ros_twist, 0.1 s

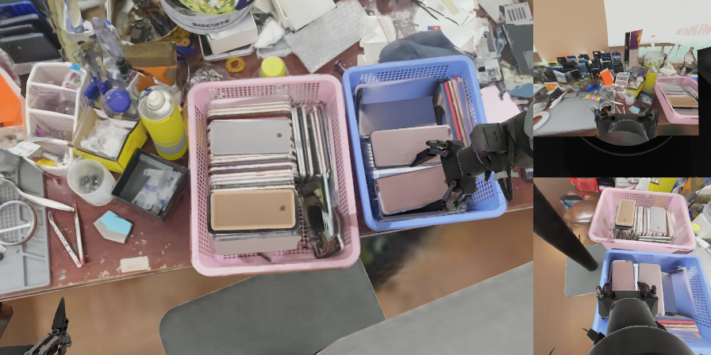R 273 -320 87, 8 40 -91, 98 -18 1, 79. L 293 322 231, 78 -24 -57, -29 -96 0, 89. Camera 126 25 1090, 25 -10 -96, -36 -93 0

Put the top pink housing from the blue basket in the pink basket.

right_twist: {linear: {x: 0.005, y: 0.000, z: 0.004}, angular: {x: 0.00, y: 0.00, z: 0.00}}
right_gripper: {position: 0.055}
left_twist: {linear: {x: 0.000, y: 0.000, z: 0.000}, angular: {x: 0.00, y: 0.00, z: 0.00}}
left_gripper: {position: 0.089}
